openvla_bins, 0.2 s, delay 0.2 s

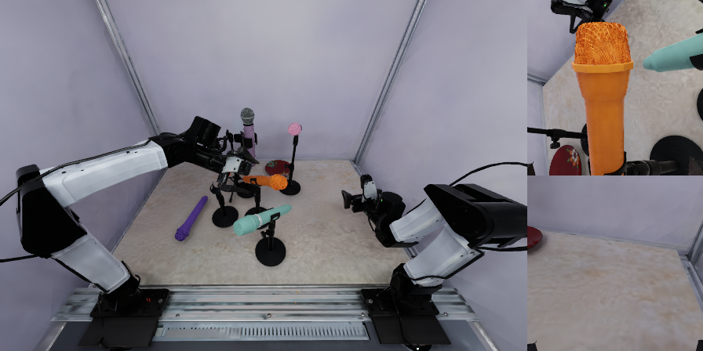R 382 65 758, -10 -51 86, 99 -17 1, 95. L -41 3 573, 85 36 39, -31 93 -18, 91. Camera 662, 0 -76 -65

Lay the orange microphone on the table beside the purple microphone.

128 128 128 128 128 128 255 136 131 132 129 129 127 246
